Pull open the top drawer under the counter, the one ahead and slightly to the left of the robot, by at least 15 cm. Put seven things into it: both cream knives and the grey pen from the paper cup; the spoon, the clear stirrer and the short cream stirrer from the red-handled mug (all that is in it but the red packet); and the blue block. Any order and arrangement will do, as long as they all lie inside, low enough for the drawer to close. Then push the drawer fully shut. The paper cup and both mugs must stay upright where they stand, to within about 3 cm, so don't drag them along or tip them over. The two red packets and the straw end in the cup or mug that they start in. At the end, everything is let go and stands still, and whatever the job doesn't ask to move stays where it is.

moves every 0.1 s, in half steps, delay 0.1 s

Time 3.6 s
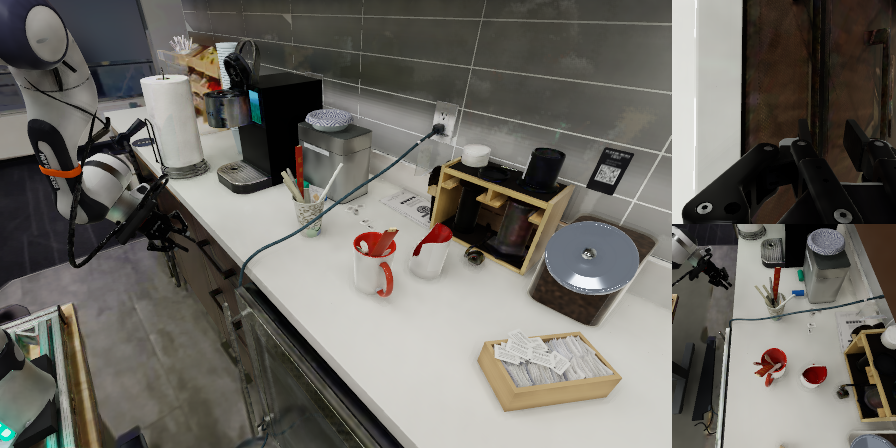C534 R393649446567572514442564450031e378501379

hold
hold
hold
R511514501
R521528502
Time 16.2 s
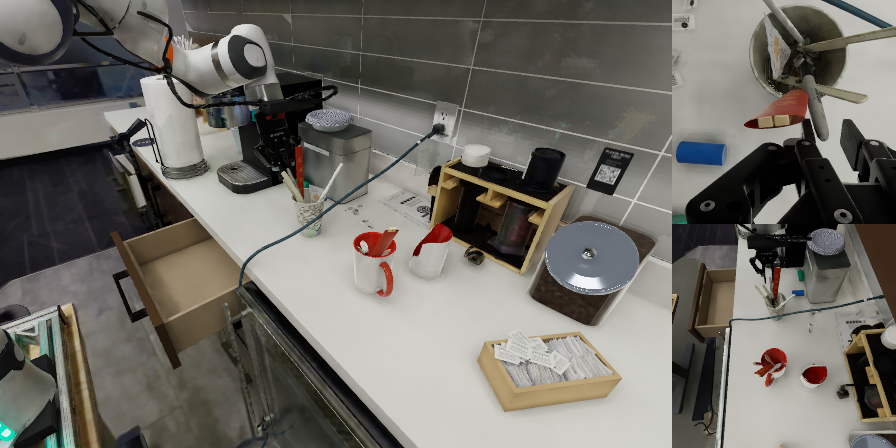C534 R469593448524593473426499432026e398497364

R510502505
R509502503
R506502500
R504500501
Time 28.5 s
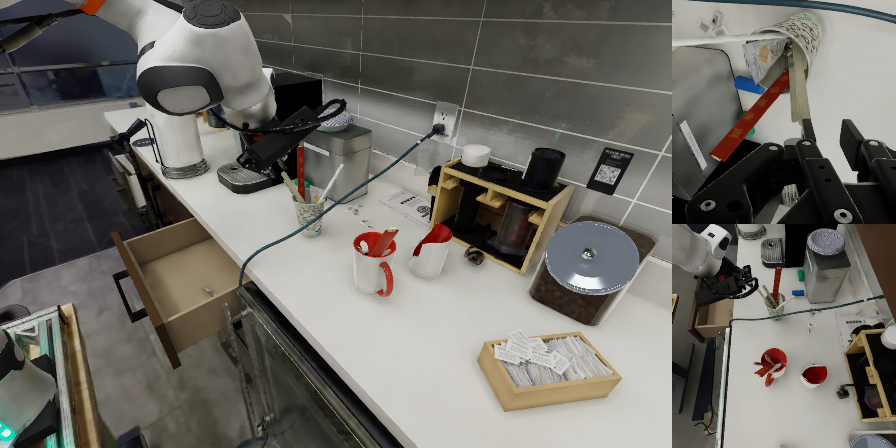C534 R468575421510586551426540446025e372478325

R512494519505496496500
R514494517
R513496513
R512498511
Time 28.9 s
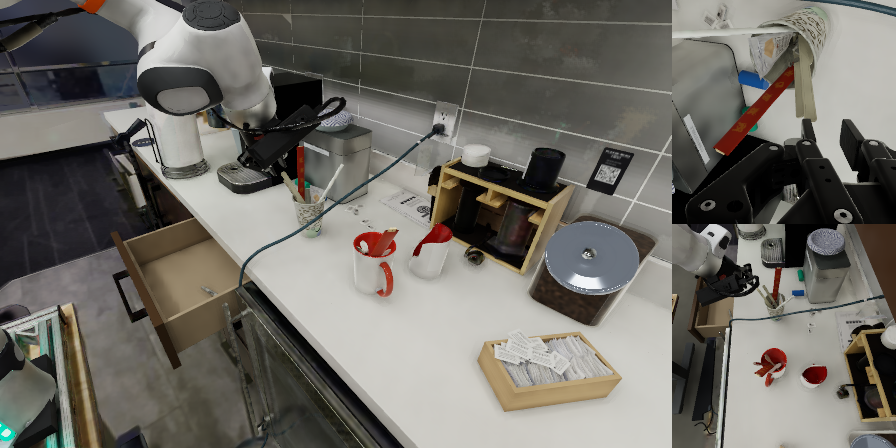C534 R469575423510584553428543446025e373479325

R509500508
R506500504
hold
hold
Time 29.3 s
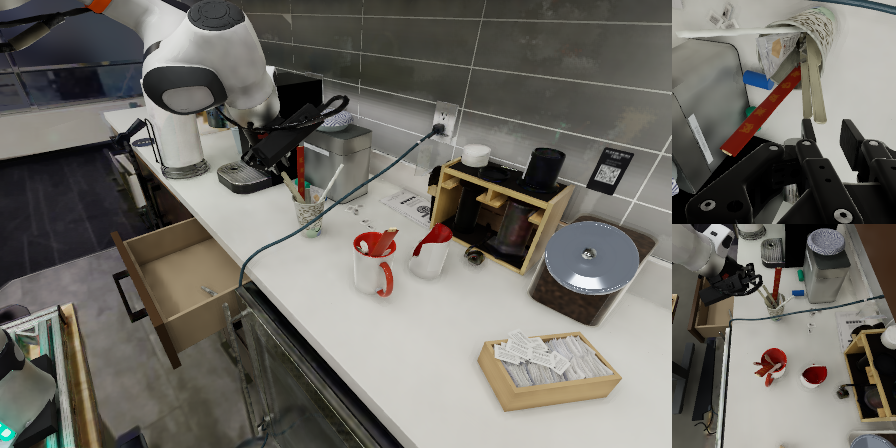C534 R470575424510584553428543446025e373479326

hold
R497500497
R497500497
R497500497
R495500497
R495500497
R495500497
R496512506
R496524514
R498536521
R502546525
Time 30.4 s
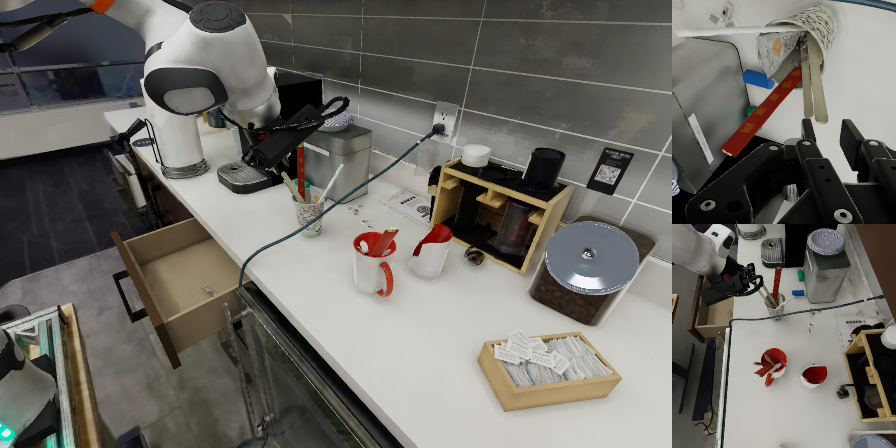C534 R470576425510584553428543446025e374479327

R508548525
R512546525
R514538523
R516532522
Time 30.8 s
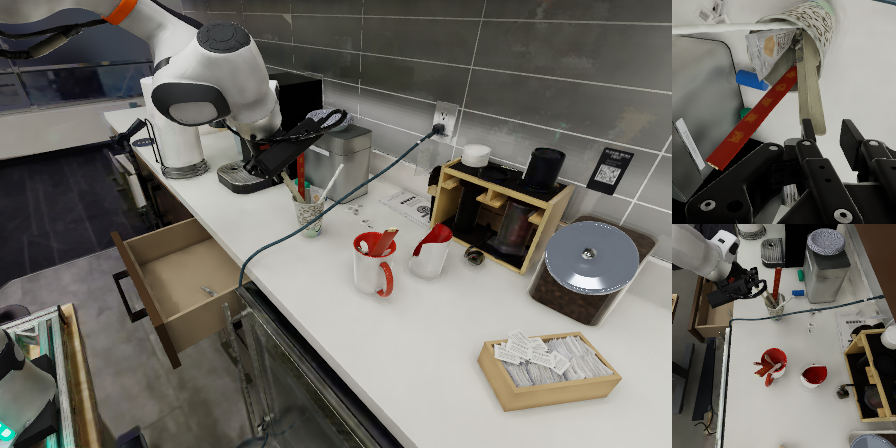C534 R469583428509584553427542446025e376479332

R514520519
R514510512
R513504508
R511500507
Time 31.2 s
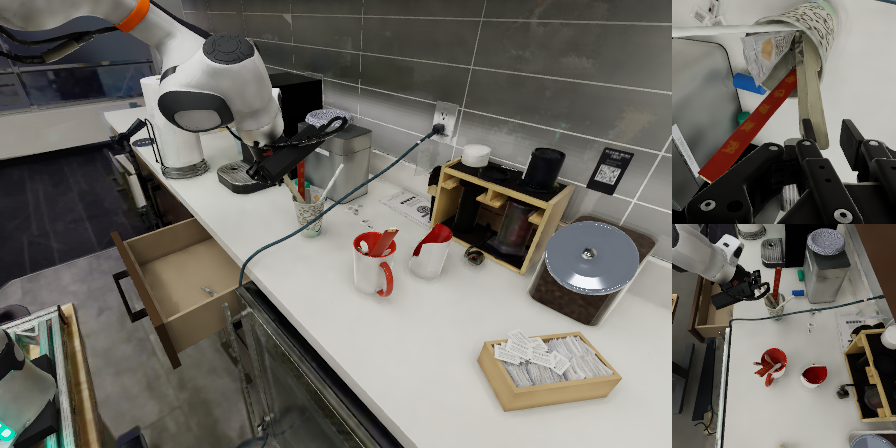C534 R470585430509584553428542445025e378480334

R511500507
R510500505
R508502506
R506502504
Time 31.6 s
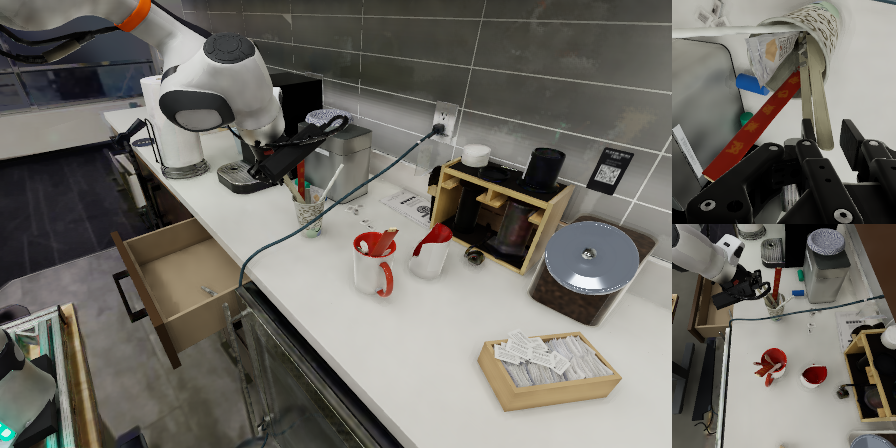C534 R471585430510584553428543446025e378480335

R503502503
hold
hold
hold
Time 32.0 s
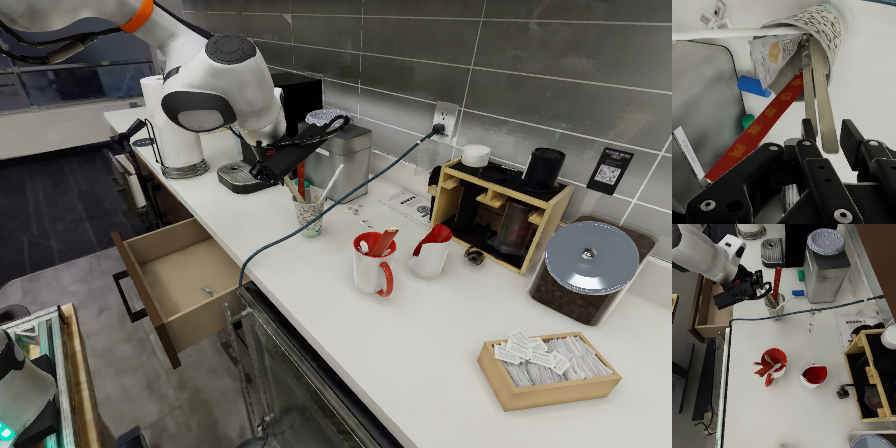C534 R471585430510584553428543445025e379480336

hold
R497500499500502500475
R497500499498502501475
R497500499498502501478
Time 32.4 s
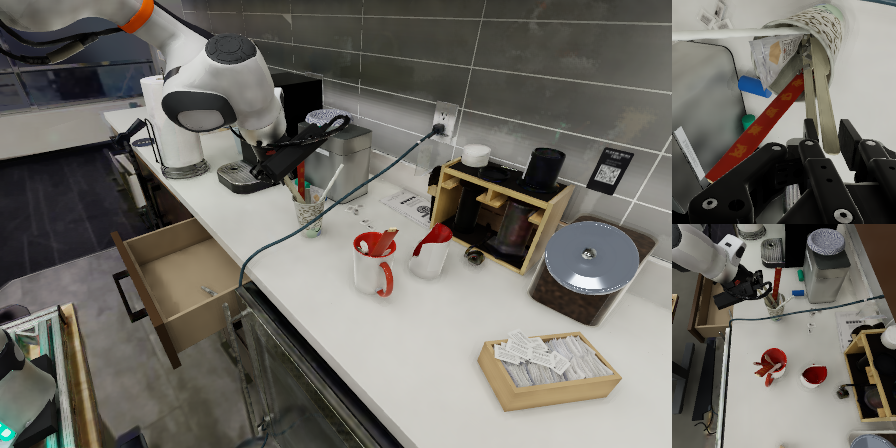C534 R471585430511584553428543446012e379480336

R496500499498500501488
R497500499498502501488
R497500499498502501488
hold
R499500496
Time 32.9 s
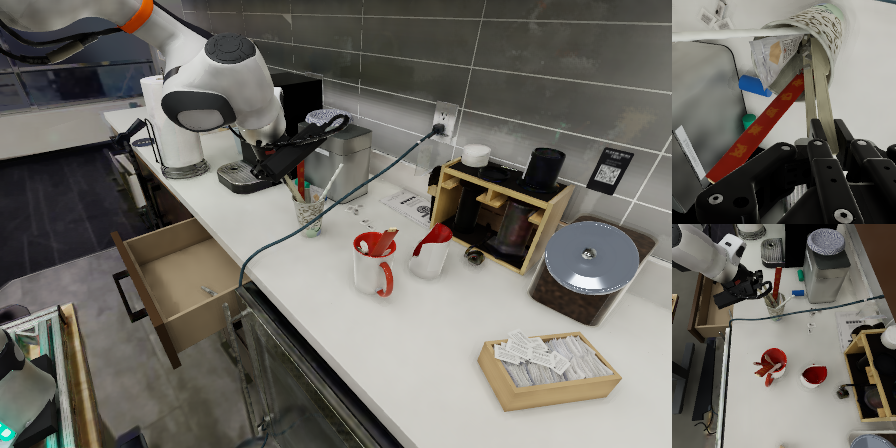C534 R471585431511584553428543446012e379480336

R499500496
R499500496
R496494495
R492486494
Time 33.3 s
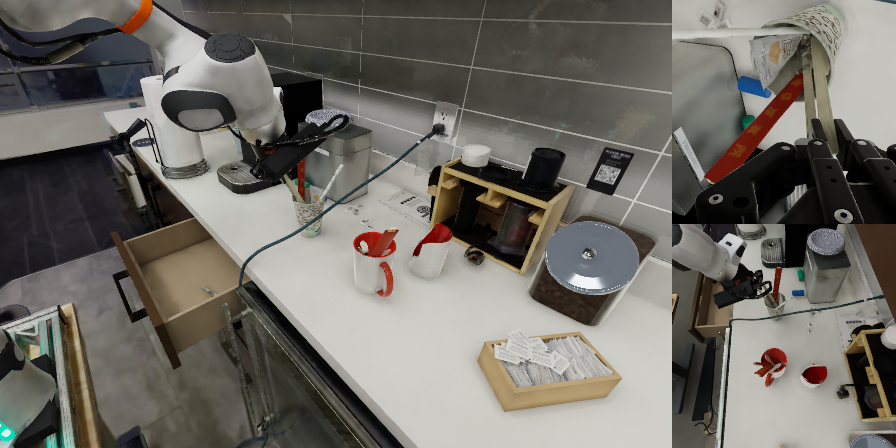C534 R471585431511585552427542446012e378480336

R489478491
R484472490
R482468489
R479466486
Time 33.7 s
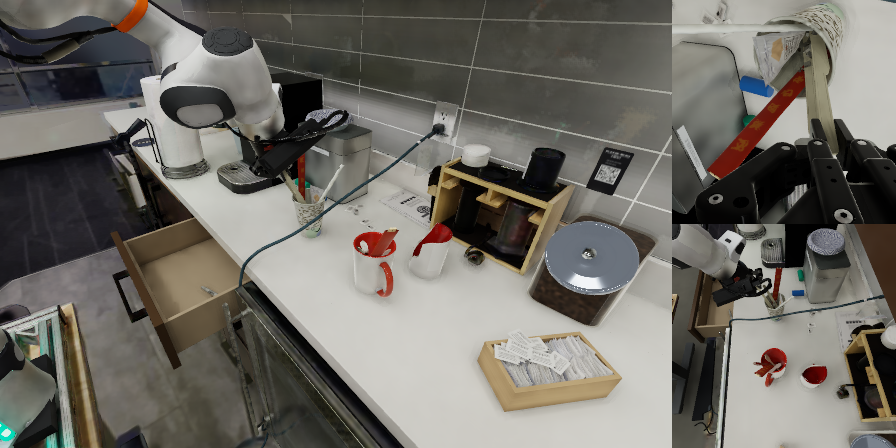C534 R471583431512585551428543446012e377480334

R476466485
R474466485
R476476485
R481486485
